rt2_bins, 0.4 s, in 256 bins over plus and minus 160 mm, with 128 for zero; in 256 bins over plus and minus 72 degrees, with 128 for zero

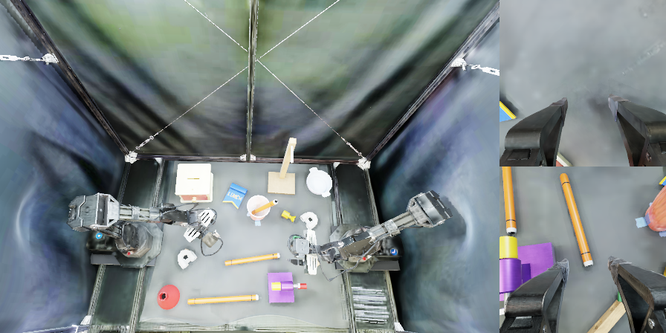R -54 -162 172, 7 70 -71, 100 -6 4, 38. L 68 165 42, 5 -32 -95, -72 65 -26, 44. Camera -228 11 1225, 45 -1 -89, 2 -100 3

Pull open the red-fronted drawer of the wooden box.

0 70 77 108 124 133 131 95 176 173 148 172 106 76 72
